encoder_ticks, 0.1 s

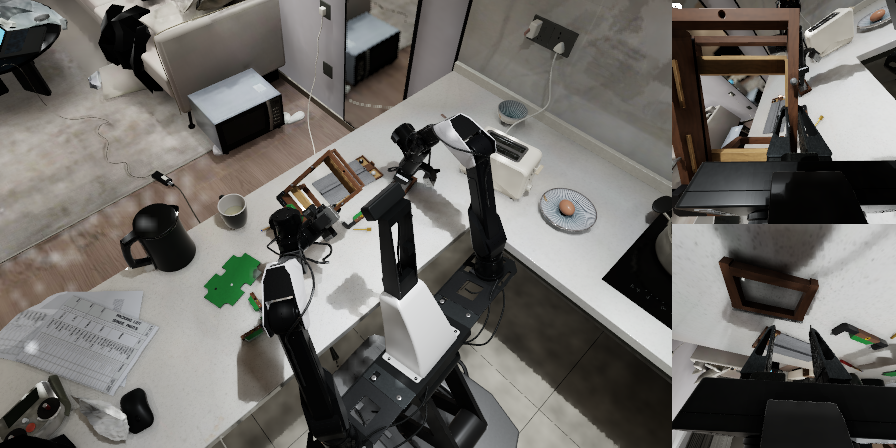R joints -11 97 -63 21 10 153, 365 -373 64, 30 6 -95, -32 95 -4, 41. L joints -39 105 -67 -28 -42 55, 338 -45 234, 9 -99 -13, -87 -2 -50, 10. Camera -158 469 1154, 41 -42 -81, -72 -69 0
1925,3153,1327,2287,2166,3790,41,1606,3239,1280,1724,1572,2673,10

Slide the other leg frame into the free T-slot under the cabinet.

1929,3157,1334,2310,2171,3786,42,1606,3239,1280,1724,1572,2673,0
